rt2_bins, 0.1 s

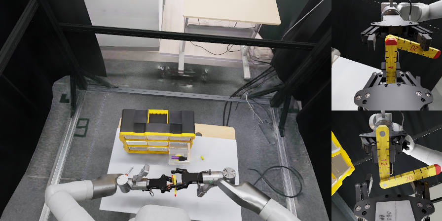R 278 -26 288, -10 98 -18, -93 -3 37, 69. L 269 -30 236, 10 -98 19, -93 -2 38, 16. Camera 56 15 1346, 48 3 -87, 10 -99 2

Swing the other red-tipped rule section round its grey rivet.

0 128 127 124 128 128 128 0 128 128 128 128 128 128 255
